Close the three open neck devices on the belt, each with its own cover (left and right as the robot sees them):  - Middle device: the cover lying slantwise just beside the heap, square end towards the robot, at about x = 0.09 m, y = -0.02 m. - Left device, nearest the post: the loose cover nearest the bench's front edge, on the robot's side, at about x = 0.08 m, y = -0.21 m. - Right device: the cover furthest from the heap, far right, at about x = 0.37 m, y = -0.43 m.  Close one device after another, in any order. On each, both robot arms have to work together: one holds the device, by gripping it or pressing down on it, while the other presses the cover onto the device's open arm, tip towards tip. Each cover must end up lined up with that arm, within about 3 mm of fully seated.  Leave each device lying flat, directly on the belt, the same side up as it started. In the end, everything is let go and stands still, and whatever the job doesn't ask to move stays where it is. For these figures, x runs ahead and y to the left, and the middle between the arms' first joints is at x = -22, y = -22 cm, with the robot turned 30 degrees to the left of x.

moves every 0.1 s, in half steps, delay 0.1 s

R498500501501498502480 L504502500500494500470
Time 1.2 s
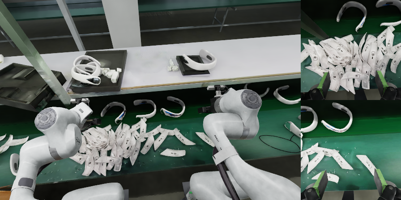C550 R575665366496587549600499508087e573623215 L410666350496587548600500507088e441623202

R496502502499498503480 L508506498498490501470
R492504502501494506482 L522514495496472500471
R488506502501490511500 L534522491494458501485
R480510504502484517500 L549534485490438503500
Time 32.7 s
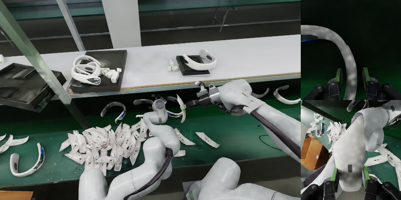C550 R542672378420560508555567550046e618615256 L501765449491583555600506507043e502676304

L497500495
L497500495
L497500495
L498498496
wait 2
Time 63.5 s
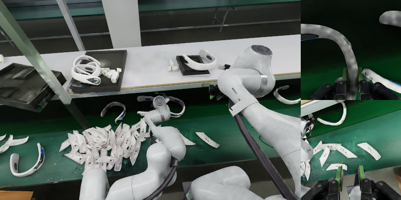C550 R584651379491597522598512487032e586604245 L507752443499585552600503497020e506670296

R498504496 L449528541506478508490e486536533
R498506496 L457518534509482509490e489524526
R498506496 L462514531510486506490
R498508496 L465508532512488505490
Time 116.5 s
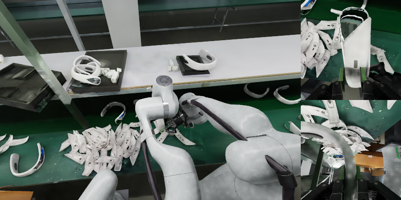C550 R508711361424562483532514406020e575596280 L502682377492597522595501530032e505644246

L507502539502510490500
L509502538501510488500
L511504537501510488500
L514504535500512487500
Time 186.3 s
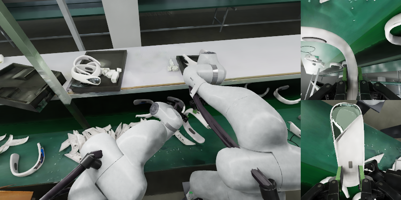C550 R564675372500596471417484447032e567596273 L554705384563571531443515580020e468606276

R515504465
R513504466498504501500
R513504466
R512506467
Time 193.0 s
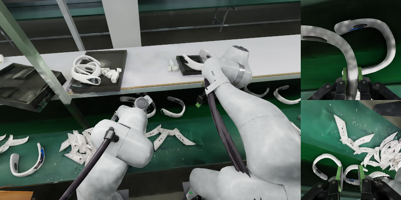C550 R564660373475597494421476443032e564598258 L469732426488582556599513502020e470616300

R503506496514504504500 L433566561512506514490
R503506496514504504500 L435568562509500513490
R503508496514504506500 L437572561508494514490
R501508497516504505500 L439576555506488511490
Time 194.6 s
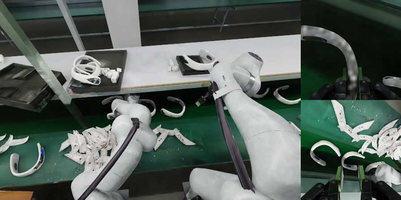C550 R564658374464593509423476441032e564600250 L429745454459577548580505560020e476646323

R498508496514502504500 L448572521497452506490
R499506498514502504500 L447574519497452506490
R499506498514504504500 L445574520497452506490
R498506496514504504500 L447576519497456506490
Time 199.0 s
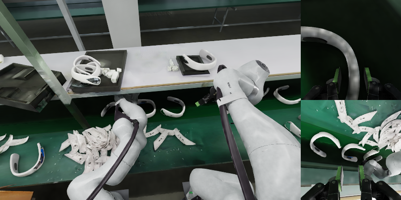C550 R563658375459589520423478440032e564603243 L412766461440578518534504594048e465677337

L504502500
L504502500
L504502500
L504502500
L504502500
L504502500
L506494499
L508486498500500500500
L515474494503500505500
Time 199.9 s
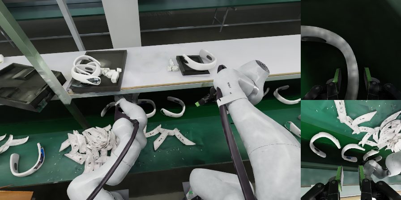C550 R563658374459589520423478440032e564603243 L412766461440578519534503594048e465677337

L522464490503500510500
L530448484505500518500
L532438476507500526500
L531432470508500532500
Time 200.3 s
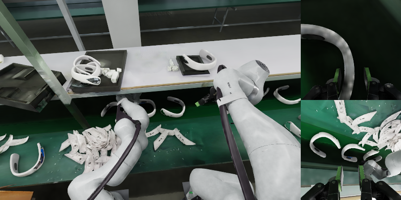C550 R563658374459589520423478440032e564603243 L416763462439576521534502594048e468676335

L528430467509500538500
L519436467508498536500
L510444472507498535500e555496462
L497456477504498529500e536496474
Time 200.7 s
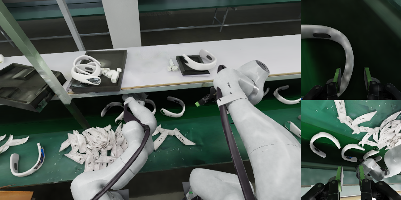C550 R563658374459589520423478440032e564603243 L424754459429566525534501594048e478675329

L490466481504498525500
L483474484500498518500
L482478487501498515500
L484480491500498513500
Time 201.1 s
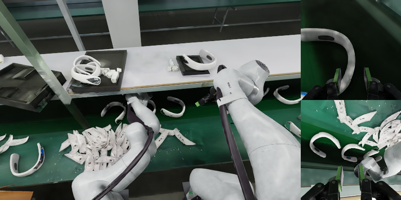C550 R563658374459589520423478440032e564603243 L425752457425561526534501594048e481675327

L485480492499500512500
L486480491499500512500
L486482491499500512500
L489484492498500510500
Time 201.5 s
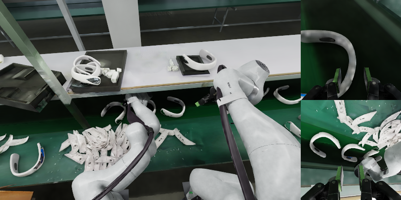C550 R563658374459589520423478440032e564603243 L424751457424560526534502594048e481675327

L494490494499500507500
L497496495
hold
hold
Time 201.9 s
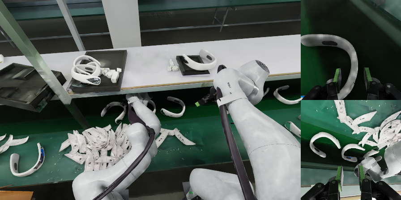C550 R563658374459589520423478440032e564603243 L423750456422557526534503594048e482675326

hold
hold
hold
hold
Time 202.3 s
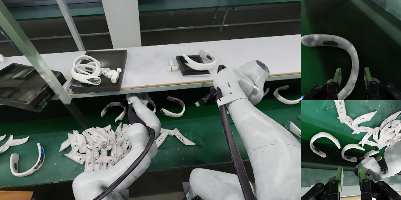C550 R563658374459589520423478440032e564603243 L423750456422557526534504594048e483675326

hold
hold
hold
hold
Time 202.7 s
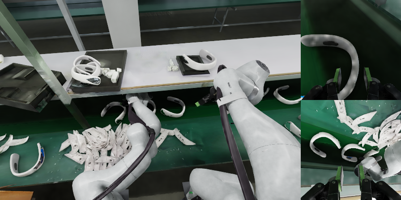C550 R563658374459589520423478440032e564603243 L423750456422557526534504594048e483675326

hold
hold
hold
hold
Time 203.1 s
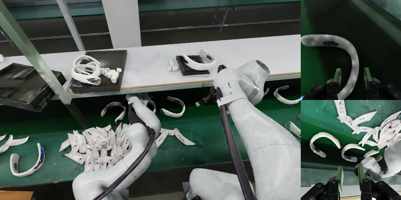C550 R563658374459589520423478440032e564603243 L423750456422557526534504594048e483675326

hold
hold
hold
hold
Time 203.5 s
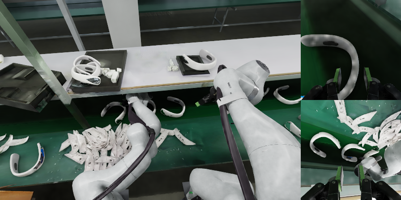C550 R563658374459589520423478440032e564603243 L423750456422557526534504594048e483675326

done
